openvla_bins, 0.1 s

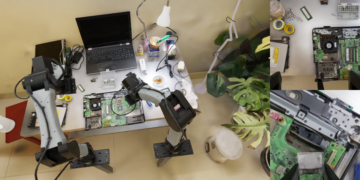R -16 54 1024, -16 20 97, 81 -53 24, 28. L -325 -7 778, -3 7 100, 99 -11 4, 79. Camera 972, -2 -51 -86

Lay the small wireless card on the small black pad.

122 137 124 128 117 106 54 128 128 128 128 128 128 204
